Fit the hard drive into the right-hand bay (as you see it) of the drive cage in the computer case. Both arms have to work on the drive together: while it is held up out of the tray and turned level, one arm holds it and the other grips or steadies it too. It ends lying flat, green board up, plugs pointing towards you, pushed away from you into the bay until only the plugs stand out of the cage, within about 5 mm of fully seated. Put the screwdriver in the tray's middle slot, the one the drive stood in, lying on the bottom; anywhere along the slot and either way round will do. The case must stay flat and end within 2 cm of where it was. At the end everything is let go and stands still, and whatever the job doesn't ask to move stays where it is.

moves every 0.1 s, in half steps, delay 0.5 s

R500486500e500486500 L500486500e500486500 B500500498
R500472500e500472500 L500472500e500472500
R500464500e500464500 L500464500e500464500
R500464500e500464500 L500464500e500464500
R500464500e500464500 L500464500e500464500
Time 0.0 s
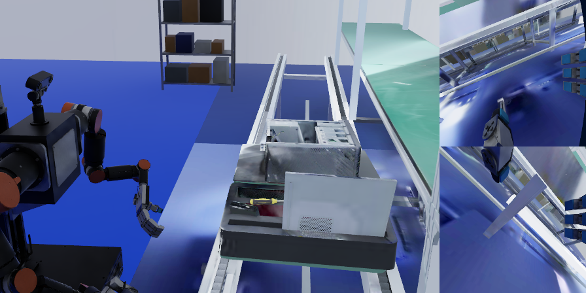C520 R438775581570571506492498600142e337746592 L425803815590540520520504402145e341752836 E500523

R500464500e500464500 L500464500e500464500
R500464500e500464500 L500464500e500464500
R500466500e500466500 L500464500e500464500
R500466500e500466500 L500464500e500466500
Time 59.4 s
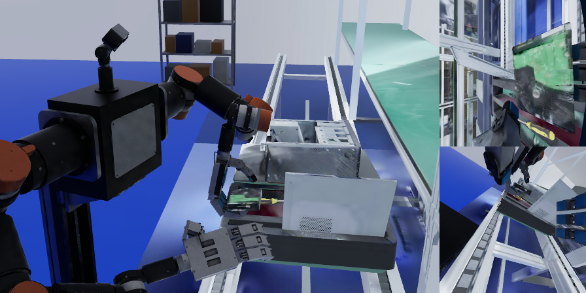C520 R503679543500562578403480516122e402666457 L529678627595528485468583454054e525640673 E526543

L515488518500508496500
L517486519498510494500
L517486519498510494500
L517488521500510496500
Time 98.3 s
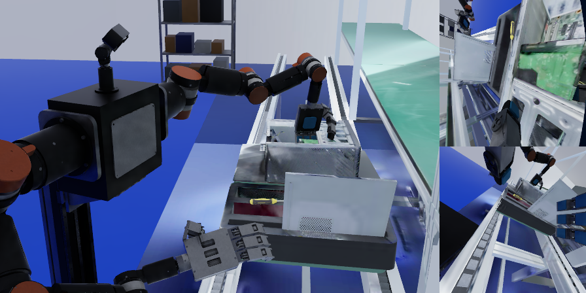C520 R503679543500562578403480516123e402666456 L608671723517539409442578523056e538620731 E526543

L492502502502500500505 B501499505
L494502500500500500505 B501499507
L494502500500502500505 B501499508
L494500502 B501499508
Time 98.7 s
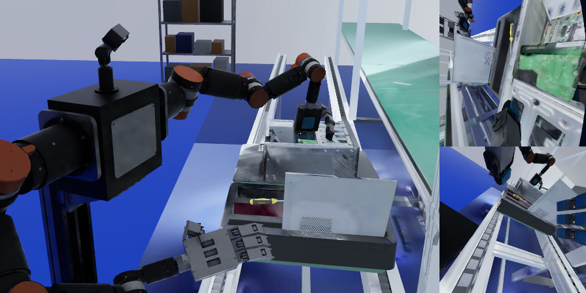C520 R503679543500562578403480516123e401666456 L606671722515539409442578524057e538624732 E526543

L494500502 B501499506
L496500502e500514496
L496500500e500514496
L494500498
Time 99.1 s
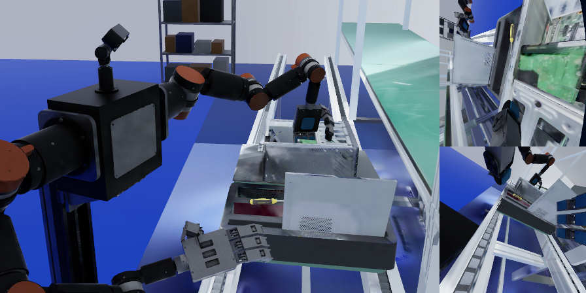C520 R502679542501562578404480517123e401666456 L605672721514540409442578525055e538626733 E526543

L494500500
L496500502
L496500502
L496500500
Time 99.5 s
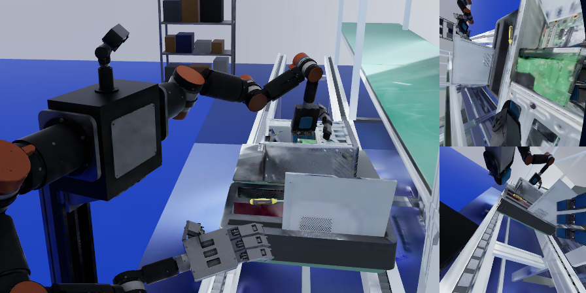C520 R503679543500562578403480516123e402666456 L604671723515540409442578525054e537628734 E526543

L496500500
L494500502
L494500502
L496500500
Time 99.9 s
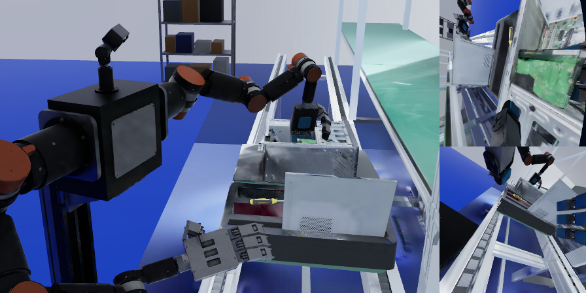C520 R503679543500562578403480516123e402666456 L603671723515540410442578525054e536629735 E526543

L496498500
hold
hold
hold
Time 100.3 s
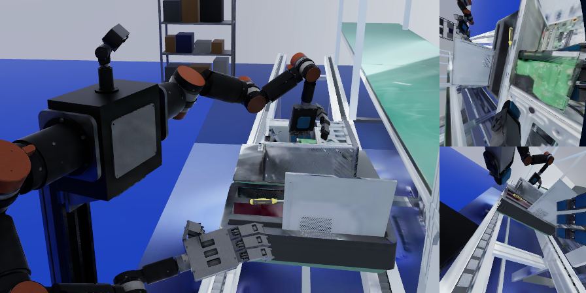C520 R503679543500562578403480516123e402666456 L602671723515540410442578525054e536630736 E526543

hold
hold
hold
hold
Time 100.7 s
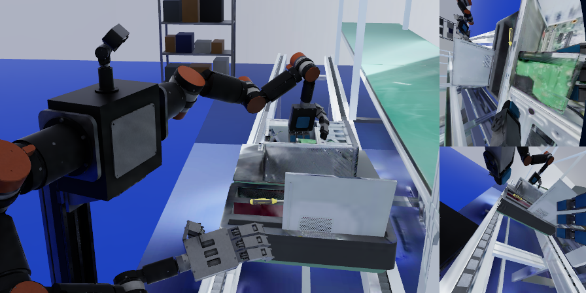C520 R503679543500562578403480516123e402666456 L601671723515540410442578525055e535631737 E526543

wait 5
L500500500500500494500
L500500498498500490500
L498502500498502490500
L498502500498502488500
L498502500498500488500
L496502500498500490500
L500500500500500494500e489502522
L504500502e496490514
L504500502
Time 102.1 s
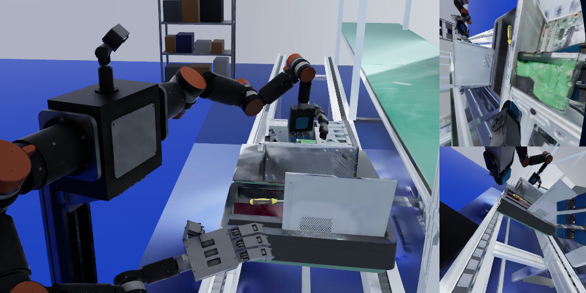C520 R503679543500562578403480516123e402666456 L601671722518537409450583524055e532635741 E526543

L504500498
L506498498500500498500
L506498498
L504500500
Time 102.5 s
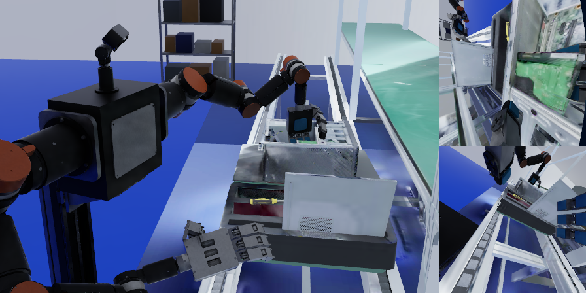C520 R503679543500562578403480516123e402666456 L601671723519536409453585524054e531637744 E526543

hold
L504500500e498490510
L506500498e498490510
L504498500500500498500
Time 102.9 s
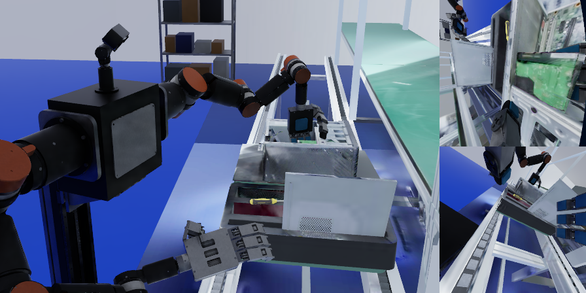C520 R503679543500562578403480516123e402666456 L602671722519536409454585524055e531636744 E526543

L504498500
L506500500
L506500498
L504498498
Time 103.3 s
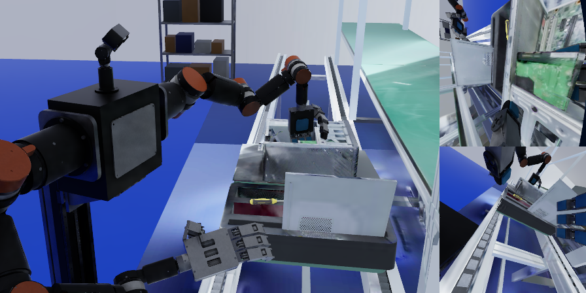C520 R503679543500562578403480516123e402666456 L603671722519536409454586524054e531635744 E526543

L504498500
L506500500
L506500498
L506498498e498492506
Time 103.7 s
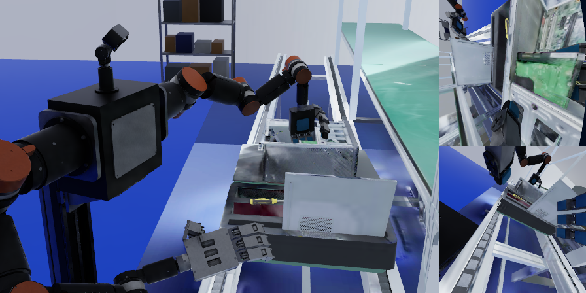C520 R503679543500562578403480516123e402666456 L604671722520535409455586524055e531635744 E526543

L504498500e498490508
L504498502500498498500
L506500500
L506500500
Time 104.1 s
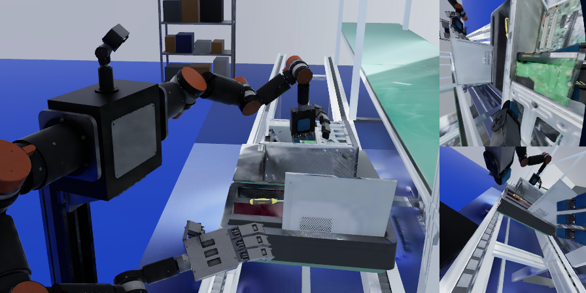C520 R503679543500562578403480516123e402666456 L605671722520535409455586524054e531634744 E526543

L504500498
L504500498500498500500
L506500500500496500500
L506498500
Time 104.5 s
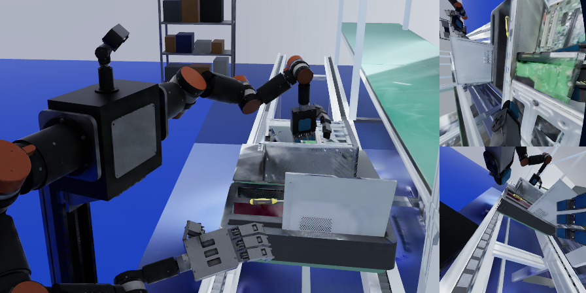C520 R503679543500562578403480516123e402666456 L606671722521535409455586523054e531633744 E526543

L504498500500496498500
L504498500
L504500502500496500500
L506500500
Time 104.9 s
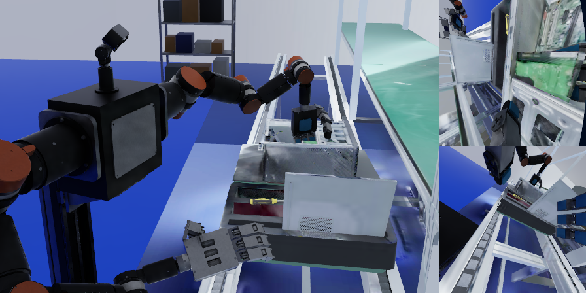C520 R503679543500562578403480516123e402666456 L607671722522535409455586522054e532633743 E526543

L506500500
L504498500500496500500e500490504
L504498500e498490504
L504498502500496500500
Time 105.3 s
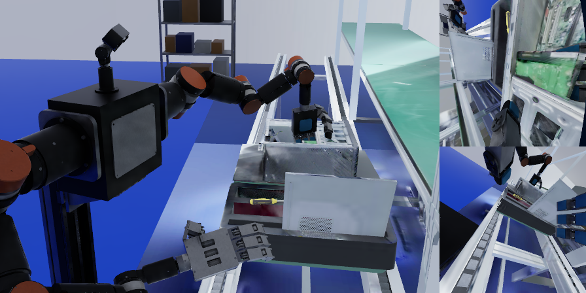C520 R503679543500562578403480516123e402666456 L608671722525535410455587521054e532633743 E526543

L506500500
L506500500500496498500
L504498500
hold
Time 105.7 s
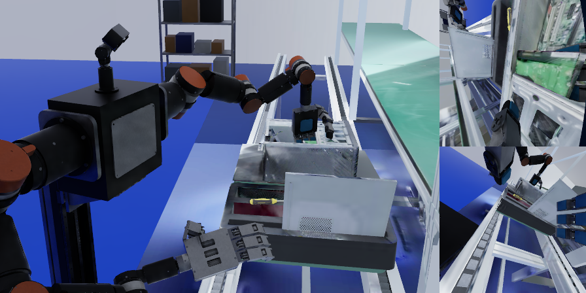C520 R503679543500562578403480516123e402666456 L608671722526535410454586520054e532632742 E526543

hold
hold
hold
L502502500500500504500
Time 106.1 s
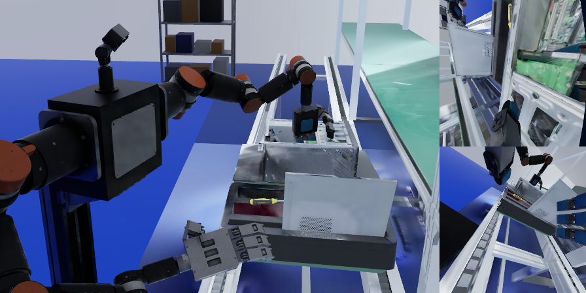C520 R503679543500562578403480516123e402666456 L609671722529535411454587519055e533631742 E526543

L500504498
L500502496500502504500
L500506500500502508500
L500504500500502508500
L498504498500502506500
L498504498500502506500
L498504500502502506500
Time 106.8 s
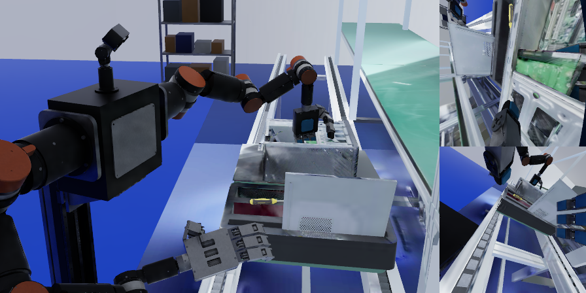C520 R503679543500562578403480516123e402666456 L609672722528536411452586519054e533630740 E526543

L498502500
L496502500500502504500
L494502500
L494500500500502502500
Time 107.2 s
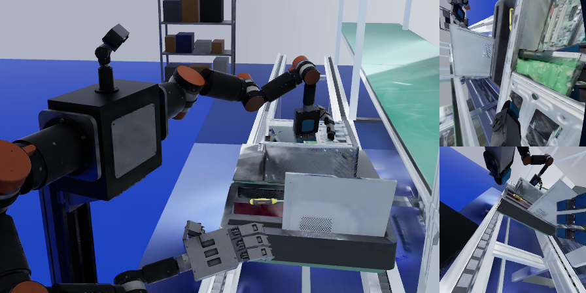C520 R503679543500562578403480516123e402666456 L609673722525537411448583520054e535628738 E526543

L494502500
L494502500500504502500
L494502502
L494502502e502506492
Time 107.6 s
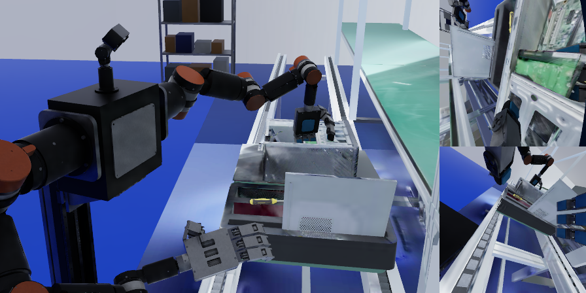C520 R503679543500562578403480516123e402666456 L609673722524537410447582520054e535628737 E526543

L494502502500502504500e504506490
L494502500
L496500498
L494502500502502502500
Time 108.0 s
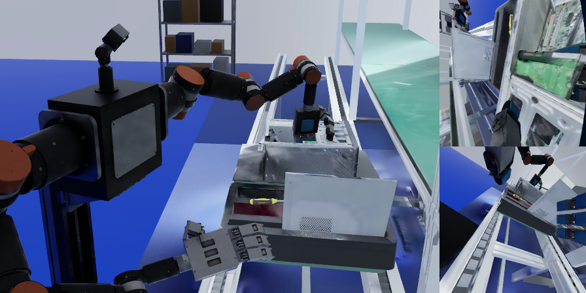C520 R503679543500562578403480516123e402666456 L608673722522537410447582521054e535628737 E526543

L494502502
L494502502
L494500500
L494500500500502502500
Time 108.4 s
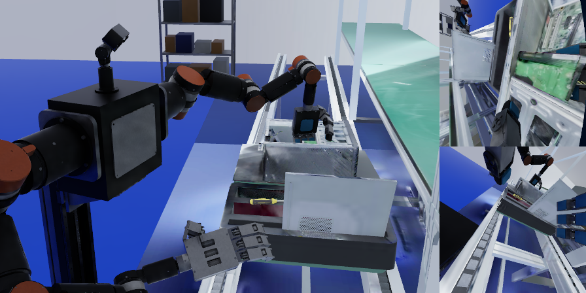C520 R503679543500562578403480516123e402666456 L607673722520538410446581522054e535629737 E526543

L494502502
L494502502
L494502500500502502500
L496502500
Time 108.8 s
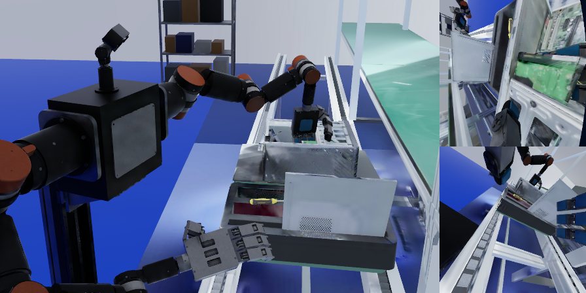C520 R503679543500562578403480516123e402666456 L605673722520538410446581523054e535629738 E526543

L496500502
L494500502
L494502502500502502500
L494502502
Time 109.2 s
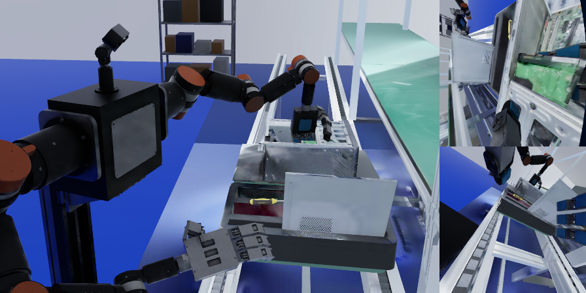C520 R503679543500562578403480516123e402666456 L605673722518538409446581523054e534630739 E526543

L494500500
L494500500
L496502502
L496502502500502502500
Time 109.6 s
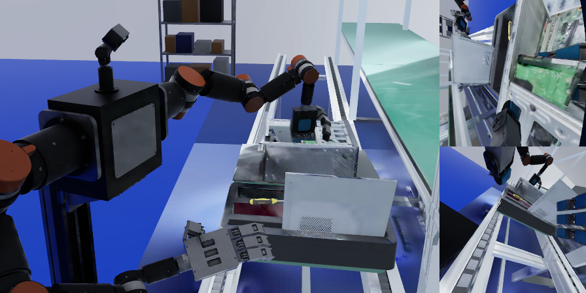C520 R503679543500562578403480516123e402666456 L604673722518538409446581523054e534630739 E526543

L494500502
L494500500
L494502502
L494502502
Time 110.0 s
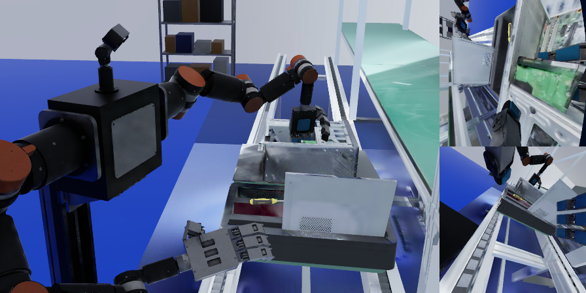C520 R503679543500562578403480516123e402666456 L603673722517538409446581523054e534631740 E526543

L496500502
L496500502
L494500500
L494502500
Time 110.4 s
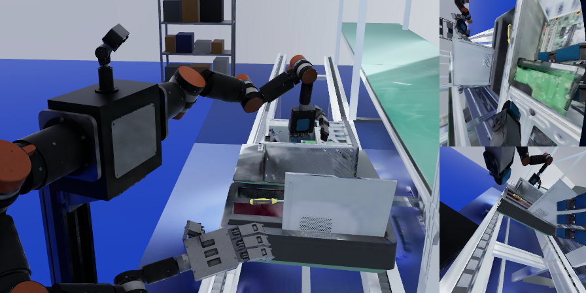C520 R503679543500562578403480516123e402666456 L601673722517538409446581524054e533631741 E526543

L496502502500502502500e496490512
L496500502e496488512
L494498504
L494500502
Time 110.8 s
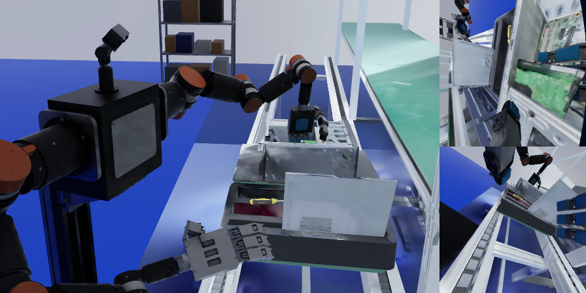C520 R503679543500562578403480516123e402666456 L600673722517538409446581524054e532631742 E526543

L496502502
L496502502
L494500502
L496500502
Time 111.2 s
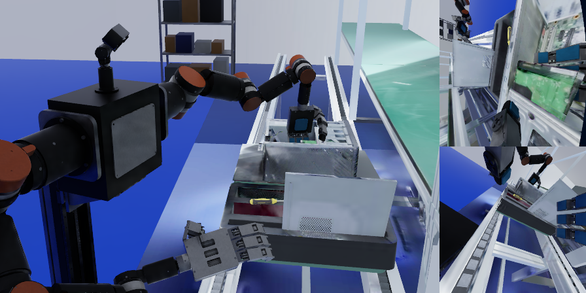C520 R503679543500562578403480516123e402666456 L599673722516538409446580524054e532630744 E526543

L496502502
L496502502e494490512
L496500502e494486512
L494498504
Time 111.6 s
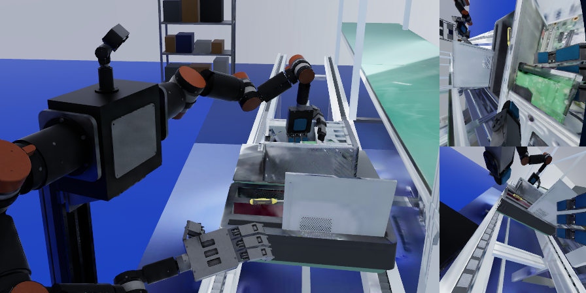C520 R503679543500562578403480516123e402666456 L599673722516538409446580524054e531630745 E526543

L494500502
L496502502
L496500502
L496500502
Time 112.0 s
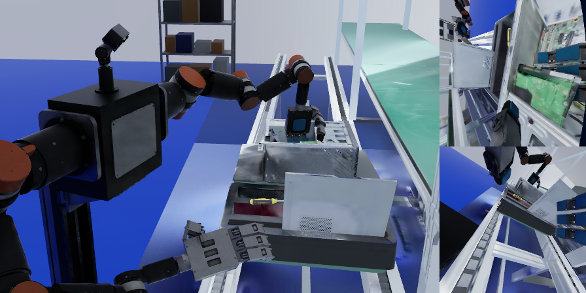C520 R503679543500562578403480516123e402666456 L598673723516538409445580524054e530630746 E526543

L496500504
L496500504
L496502502e496486510
L496502502e496486510
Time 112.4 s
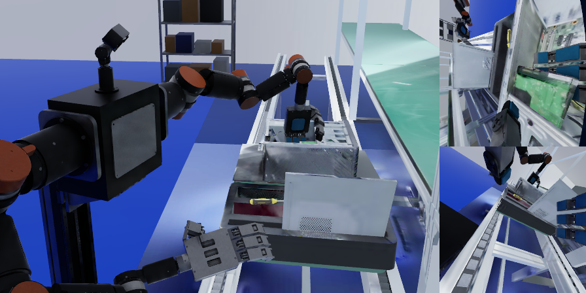C520 R503679543500562578403480516123e402666456 L596673723515538409446580524054e530629748 E526543

L496498504
L496500502
L496500502
L496500502
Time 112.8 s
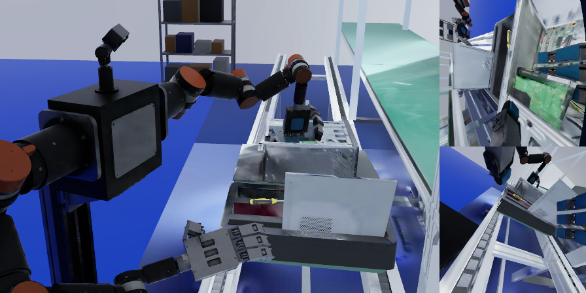C520 R503679543500562578403480516123e402666456 L596673723516538409445580524054e529629749 E526543

hold
hold
hold
hold
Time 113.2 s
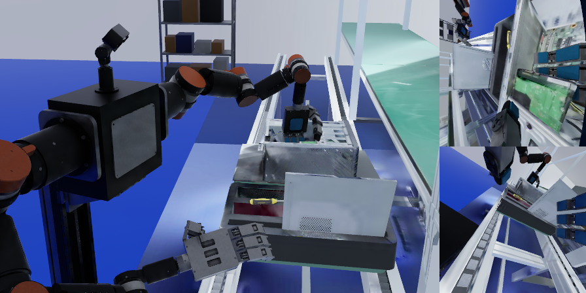C520 R503679543500562578403480516123e402666456 L595673723515538409445580524054e528628750 E526543

hold
hold
L498500502
L496500502
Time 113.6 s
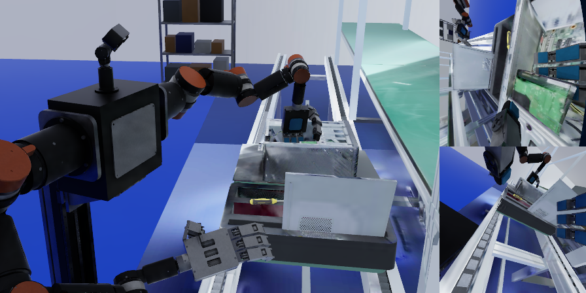C520 R503679543500562578403480516123e402666456 L594673723515538409445580524054e528628751 E526543

L496500502
L494500502
L494500502
L496500502
Le496486506
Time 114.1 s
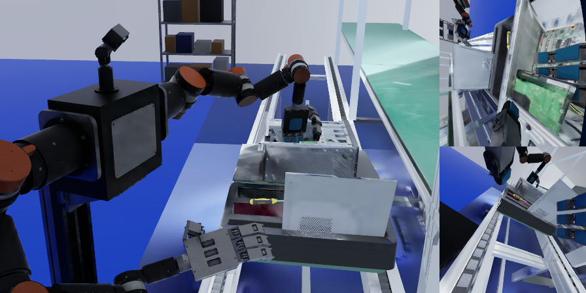C520 R503679543500562578403480516123e402666456 L594673723515538409445580524054e528628751 E526543

L496500500e496484508
L494498502
L494500502
L496500502
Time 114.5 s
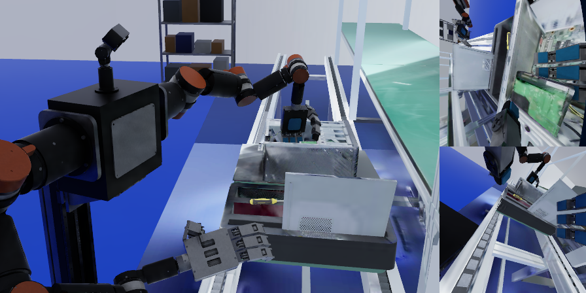C520 R503679543500562578403480516123e402666456 L593673723515538409445580524054e527627752 E526543

L496500502
L494500502500502502500
L496500502
hold
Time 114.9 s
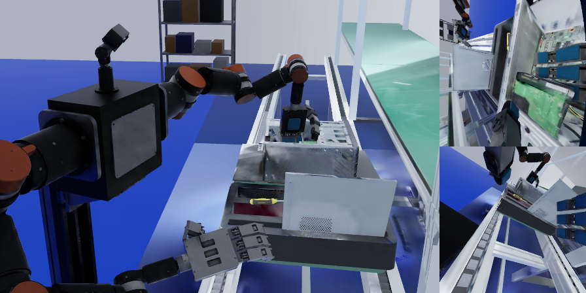C520 R503679543500562578403480516123e402666456 L592673724515538409445580524054e526626754 E526543

Le498490504
Le498490504
hold
hold
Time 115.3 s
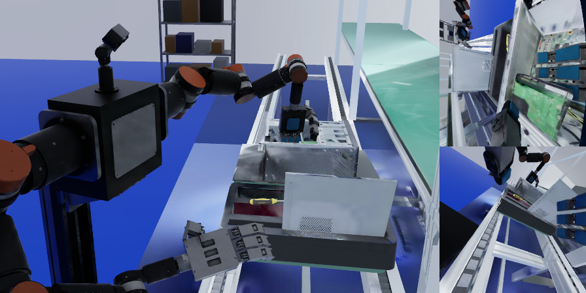C520 R503679543500562578403480516123e402666456 L591673724514538409445580525054e526626754 E526543

hold
hold
hold
hold
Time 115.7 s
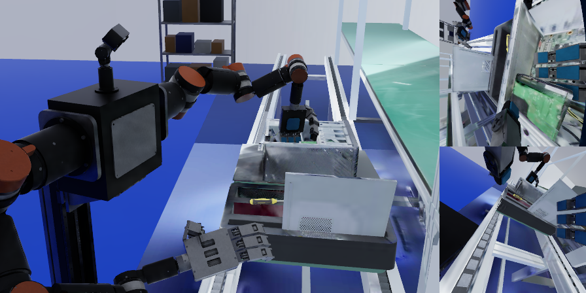C520 R503679543500562578403480516123e402666456 L591673724514538409445580525054e526625754 E526543

hold
L498500500
L496500500
L494500500
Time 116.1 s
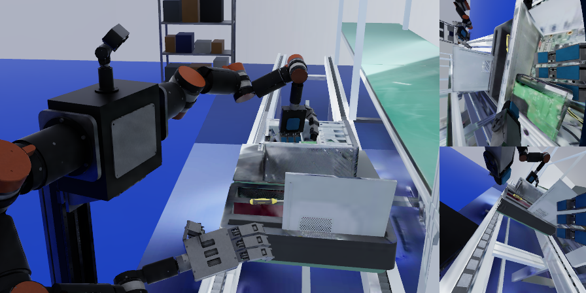C520 R503679543500562578403480516123e402666456 L591673724514538409445580525054e525625754 E526543

L494500500502498500500
L496500500
L496500500
L494500500
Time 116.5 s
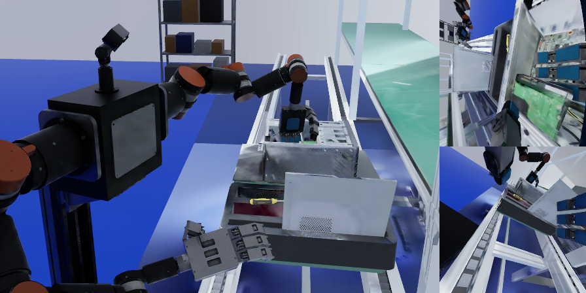C520 R503679543500562578403480516123e402666456 L591673724514538409445580525054e525625755 E526543

L494500500
hold
hold
hold
